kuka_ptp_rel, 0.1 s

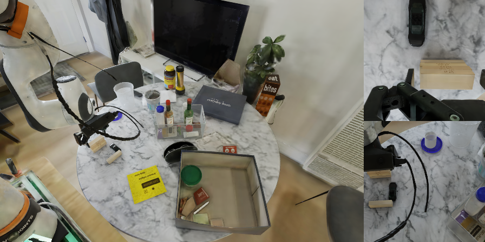R joints 7 18 14 -154 -37 173 -34, 336 187 61, 0 0 -100, -100 0 0, 88. Camera 135 -456 736, 58 41 -70, 59 -81 1

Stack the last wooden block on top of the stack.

PTP_REL {A1 -2.51, A2 -0.70, A3 -0.13, A4 -1.10, A5 0.18, A6 0.52, A7 -2.59}
GRIP(88.8)
